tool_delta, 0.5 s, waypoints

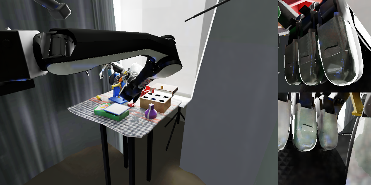R -72 246 873, -77 -14 62, -59 50 -63, 10, tips 52 91 63, 57 58 69, 21 78 1, 33 77 -15, 45 76 -30. L -142 327 1022, 48 56 -68, 71 21 68, 12, tips 29 -98 67, 31 -62 74, 12 -85 1, 27 -83 -11, 43 -81 -24. Camera 416, 0 37 93, 100 0 0

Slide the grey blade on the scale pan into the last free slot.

R499503515499499501490t500500500i500500500r500500500 L500500500500500500488t500500500i500499500l500500500
